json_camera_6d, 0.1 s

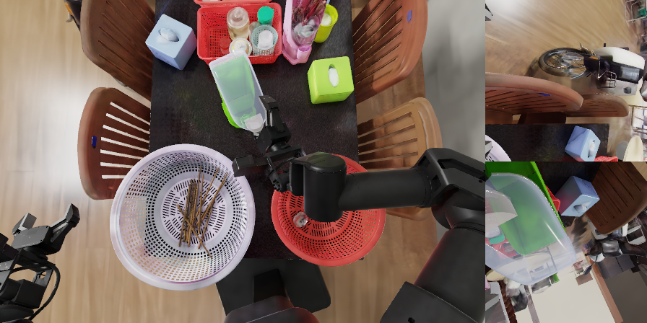R 37 -139 651, -39 -85 35, 24 -46 -85, 91. L -485 116 646, -13 -72 68, 98 -21 -4, 107. Camera 937, -5 -11 -99
{"right": {"position": [0.037, -0.139, 0.651], "rotation": [-0.891, 0.245, -0.382, 0.239, -0.464, -0.853], "gripper": 0.091}, "left": {"position": [-0.485, 0.116, 0.646], "rotation": [-0.173, -0.657, -0.734, 0.976, -0.215, -0.037], "gripper": 0.107}}

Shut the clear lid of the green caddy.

{"right": {"position": [0.047, -0.142, 0.721], "rotation": [-0.873, 0.190, -0.449, 0.316, -0.481, -0.818], "gripper": 0.105}, "left": {"position": [-0.485, 0.116, 0.646], "rotation": [-0.172, -0.658, -0.733, 0.976, -0.215, -0.036], "gripper": 0.107}}
